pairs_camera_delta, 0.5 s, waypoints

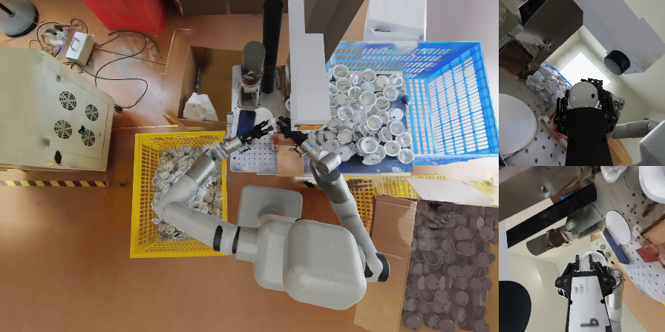R 133 -185 829, -63 -70 34, -13 52 85, 22. L 82 -172 841, 86 -42 -28, 0 56 -83, 65. Camera 947, 0 -13 -99

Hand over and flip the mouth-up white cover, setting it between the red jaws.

R: position x=+146 y=-9 z=+0 rotation rx=+2.0 ry=+25.5 rz=+10.6 grip=+1 | L: position x=+0 y=+0 z=+0 grip=-13
